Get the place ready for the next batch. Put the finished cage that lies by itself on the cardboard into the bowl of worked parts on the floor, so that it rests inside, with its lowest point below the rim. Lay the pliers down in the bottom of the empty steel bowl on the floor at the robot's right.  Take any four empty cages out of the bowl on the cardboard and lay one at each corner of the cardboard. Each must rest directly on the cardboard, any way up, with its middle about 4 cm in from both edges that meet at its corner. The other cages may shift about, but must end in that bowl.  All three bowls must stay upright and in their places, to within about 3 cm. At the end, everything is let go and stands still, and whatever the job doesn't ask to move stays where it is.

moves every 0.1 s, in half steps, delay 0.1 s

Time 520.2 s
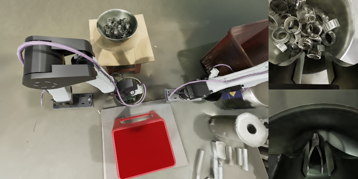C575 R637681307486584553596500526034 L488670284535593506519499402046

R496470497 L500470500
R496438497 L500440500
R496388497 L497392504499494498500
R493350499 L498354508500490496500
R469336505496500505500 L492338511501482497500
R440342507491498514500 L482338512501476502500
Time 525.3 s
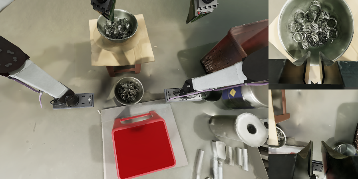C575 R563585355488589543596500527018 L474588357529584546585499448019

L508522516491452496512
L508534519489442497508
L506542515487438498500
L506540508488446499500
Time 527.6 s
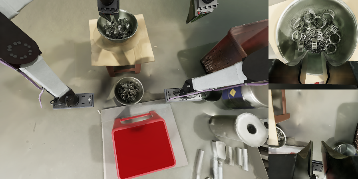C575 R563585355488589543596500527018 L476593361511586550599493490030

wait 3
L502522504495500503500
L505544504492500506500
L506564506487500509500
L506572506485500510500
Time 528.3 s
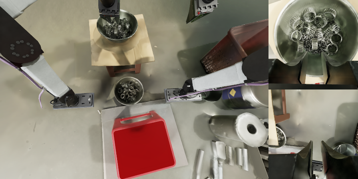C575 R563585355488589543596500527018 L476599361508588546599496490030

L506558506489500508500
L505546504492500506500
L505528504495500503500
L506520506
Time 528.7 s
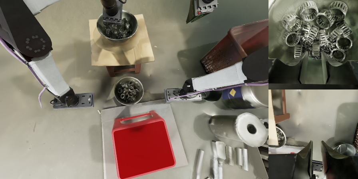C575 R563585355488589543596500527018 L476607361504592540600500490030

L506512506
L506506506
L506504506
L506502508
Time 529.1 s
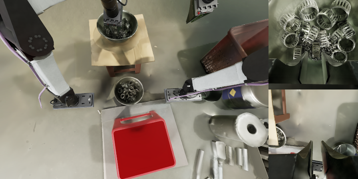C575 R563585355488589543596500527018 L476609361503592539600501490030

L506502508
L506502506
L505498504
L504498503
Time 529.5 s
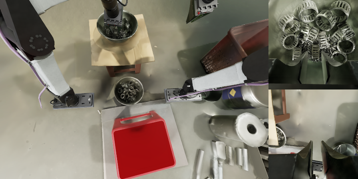C575 R563585355488589543596500527018 L476609362504592539600500490030

hold
hold
hold
hold
L500498500498500501480
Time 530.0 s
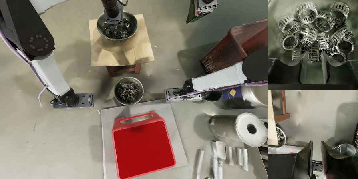C575 R563585355488589543596500527018 L477609362504592540600500490030

L500498500498500501480
L500498500498500501487
L500498500498500501494
L500498500500500500494
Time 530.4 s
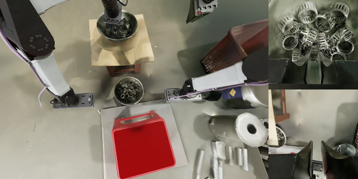C575 R563585355488589543596500527018 L477609362504592539600500490016

L500498500500500500494
L499498498500500500504
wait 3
R467504502499504503500 L499484498504500498500
R432508504499506503500 L499470498505500497500
R394514509500512504500 L497432495515500490500
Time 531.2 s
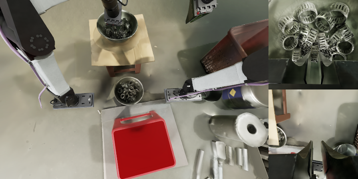C575 R559586354487590542596501529018 L477609362504592539600500490016

R375518517501520506500 L494394489524500485500
R370524524500528509500 L488370482528498480500
R368522532502532508500 L483354473532494479500
R366510537506534511500 L463382438526476486500
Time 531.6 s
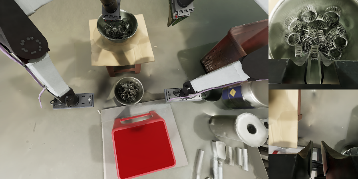C575 R537590352485591539596504527018 L476597361510587548599494491016

R361500542511534512500 L445420409517456493500
R361498540512534514500 L424454378512440501500
R360500538510534515500 L408466365511430503500
R360500538510534515512 L397480367515422503500
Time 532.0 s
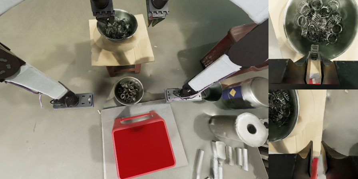C575 R514592354484589542598509519018 L470587345502584555599491510016

R357502538510532515512 L391488372522416502500
R358502535509530518507 L397514392529412503500
R359502532508530516500 L405536410534410505500
R364504529507530517500 L421566440538414507500
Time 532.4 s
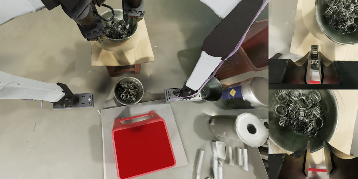C575 R489592358480586547598517510029 L461589326481579558589489544016

R370508524505528513500 L433582463540420511500
R404514515500524509500 L449576489530444518500
R429520511497522504500 L463568504517466527500
R474522507496518497500 L471536509510482522500
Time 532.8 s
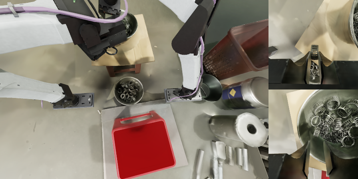C575 R467591360474582551596528503029 L456604321458571556572490568016

R498522505496514493500 L473512505508492516500
R514524501497512490500 L473496501508496511500
R512520505499508489500 L472492499507500512500
R510518506500508491500 L471494497505500513500
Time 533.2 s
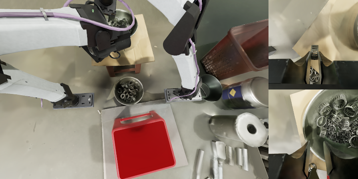C575 R466591360475582551596529500029 L456606322454570555569490571016

R508518507500506491500 L471494497505502513500
R506520503498506492500 L473494496502502512500
R504516503499504494500 L479494495500502509500
R503508501 L486492496
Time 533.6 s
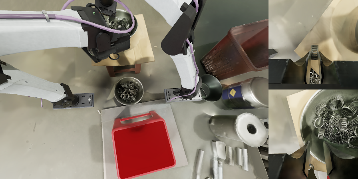C575 R467593361480583552597525497029 L454606322451567556570492571016

L491494496
R500496500 L495496496
R497496499 L499496498
R497496499
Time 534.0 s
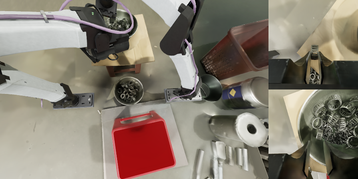C575 R467594361481583552597524496029 L453605322450566556570493571016

R497496499
hold
hold
R498496501
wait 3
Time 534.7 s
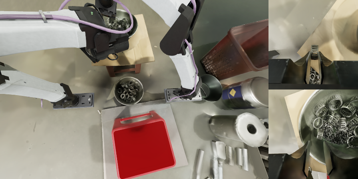C575 R467593361480583552597525497029 L453605322450566556570493571016

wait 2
R501516497494508501500 L502512499497500506500
R499532494489518501500 L503524501492500511500
R499544494487518498500 L503532501491500514500
R500552496490512494500 L503536501491500516500
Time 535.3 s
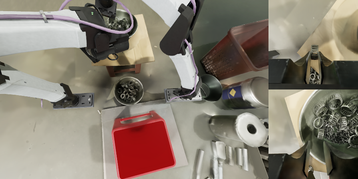C575 R467595361482584551596526491029 L453606322449566556571495571016

R501550497491506491500 L502528499493500513500
R503542496494504492500 L500518500495500507500
R504544498493502490500 L500512500497500506500
R504546498493502490500 L500512500497500506500
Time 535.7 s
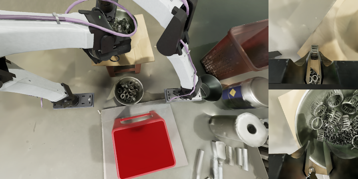C575 R466600361485586549596524488029 L453608322447565554571498571016

R504546498494502489500 L500512500497500506500
R505544497494502489500 L500512500497500506500
R505538497495500491500 L500512500
R505538497495500491500 L500508500
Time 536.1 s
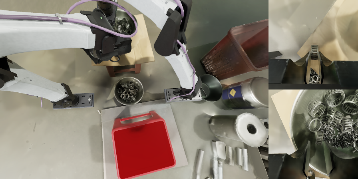C575 R466604361487587547597521487029 L453609322446565554571500571016

R505534497495500491500
R505534497495500491500
R505530497496500493500
R505522497496500493500
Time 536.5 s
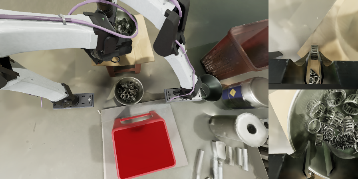C575 R466606361488588546597520487029 L453610322446565553571501571016

R505516497
R505516497
R505510497
R504500498
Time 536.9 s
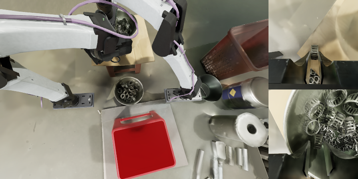C575 R466609361490589545597518487029 L453610322445565553571501571016

hold
hold
hold
hold
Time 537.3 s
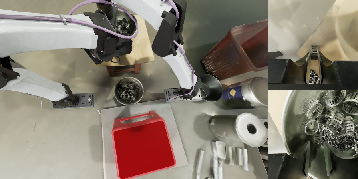C575 R466609361491589545598517486029 L453610322445565553571501571016

hold
R498496501
R498496501
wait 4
R500500500501500502480 L500500500500500500514
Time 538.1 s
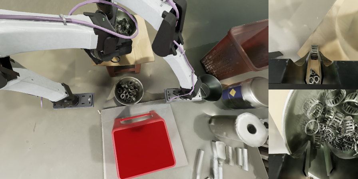C575 R466609361491589545598517487029 L453610322445565553571501571016

R500500500501500502480 L500500500500500500513
R502500499500500500488 L500500500500500500510
R502500499500500500493
R502500499500500500493
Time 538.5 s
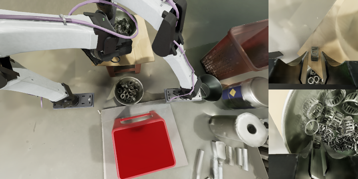C575 R466609361491589545598517486016 L453610322445565553571501571028

R502500499500500500493
hold
hold
hold
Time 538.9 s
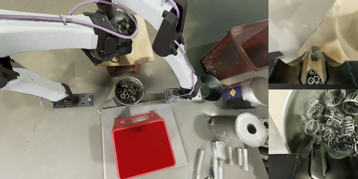C575 R466609361491588546598517487016 L453610322445565553571501571028

hold
R502486499501500502490 L497472499509500486500
R502472499503500505490 L494444497516498471500
R505438497508500511490 L481416494521502459500
R507406496511500517490 L469396494521506450500
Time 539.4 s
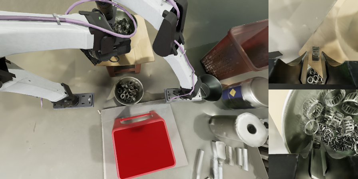C575 R467609360491589545598517486016 L452605321451566557571492570028

R525390487512498518490 L452414491495520469500
R541384478512498518490 L443440492469534489500
R576394460508496511490 L442462488452550503500
R589402455507494510490 L449464489448566500500
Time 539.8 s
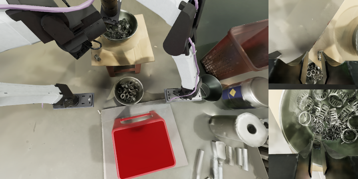C575 R475598354490588546597518487016 L439594320460574554574491567028

R603414450506492506490 L449454489455578492500
R606422448505492504490 L451448492464586487500
R611442450504492503490 L455446497474596485500
R619460448503492501490 L459444504483602482500
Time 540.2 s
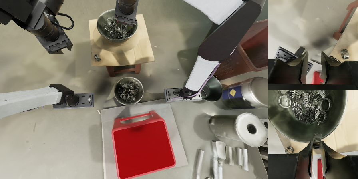C575 R494588343490588546598516490016 L424590315471588539588508546028

R619498448499490498490 L470448512497596481500
R611522450497488499490 L483448518508588482500
R581554464497488499490 L505456522517570484500
R553574476496488502490 L518460525520550487500
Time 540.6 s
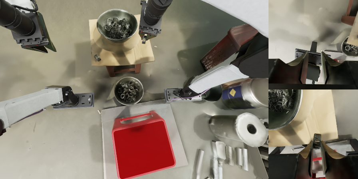C575 R517593331497590543599507492016 L415587314489593535599506516028

R512574498493490499490 L524464524521534489500
R489564513490492498490 L522464524522522490500
R471528522496494505490 L518464525522514490500
R474516519497496506490 L515466524522510490500
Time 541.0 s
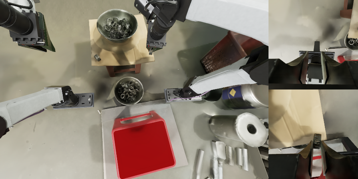C575 R521605329501592539600501495016 L416587314495593536600504504028

R481504515497498506490 L513470520520506491500
R483500511498498508490 L509480518517504493500
R483500511497498506490 L507488517513502495500
R483498511497498506490 L503494514507500496500
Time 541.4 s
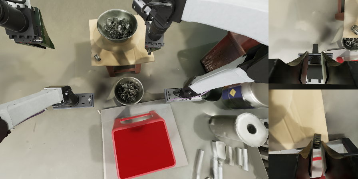C575 R520606330501592538600501495016 L418583315499591542600500501028

R485498510498498505490 L499498512
R487494509499498507490 L499498507
R489488508501498506490 L498500505
R492488506
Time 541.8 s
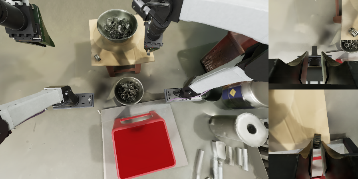C575 R519606331499593536600503496016 L418583317500590544600499501028

R495492503
hold
hold
hold
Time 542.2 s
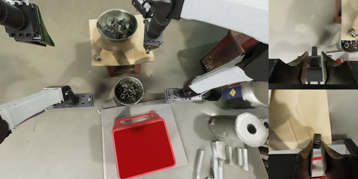C575 R519605331498593537600504496016 L418583317500590544600499501028

hold
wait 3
R502514499497502495490
R502526499494502492490
R502530499493502490490
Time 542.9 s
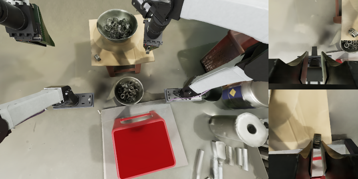C575 R518607331499593536600503496016 L418583317500590544600499501028

R502528499493502490490
R502516499497502495490
R502506499
hold
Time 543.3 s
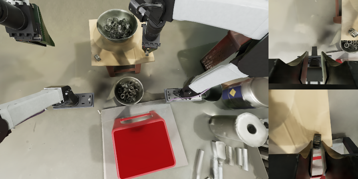C575 R519610331502594533600499496016 L418583317500590544600499501028

hold
L534502516499498494500
L566504535498496488500
R502500499502500499514 L605506557498492479500
R502500499502500499512 L623508573499484473500
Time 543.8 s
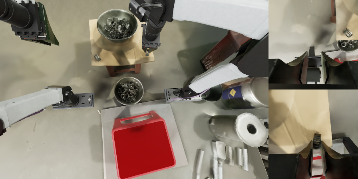C575 R519610331502594533600499496017 L427583320506591542600494498028

R503500501502502499510 L630512583498478471500
L634512585497476470500
R507466501510502510500 L637514588496474468489
R511432499518502522500 L639520587494476467489
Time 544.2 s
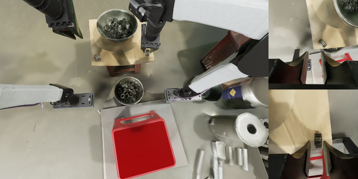C575 R518610331502594533600499496027 L447587333515592537598483504025

R534408509522496524500 L642526583489478467493
R558400519522490520500 L646530579488480468500
R595428542510482506500 L647534576485482467500
R615454550501470493500 L646538570483484468500
